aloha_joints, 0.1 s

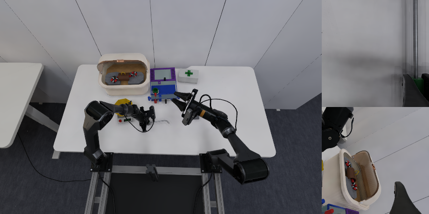R joints 10 60 -28 -67 -56 -12, 240 -97 368, 50 87 4, 36 -24 90, 35. L joints -36 113 -48 -43 19 84, 247 62 26, 6 -33 -94, -99 -17 0, 15. Camera -175 -42 1079, 45 2 -89, 1 -100 -2
[-0.633, 1.972, -0.838, -0.746, 0.334, 1.469, 0.15, 0.180, 1.044, -0.490, -1.168, -0.977, -0.218, 0.35]

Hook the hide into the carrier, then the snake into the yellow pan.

[-0.607, 1.849, -0.869, -0.711, 0.466, 1.198, 0.00, 0.180, 1.044, -0.490, -1.168, -0.977, -0.218, 0.36]
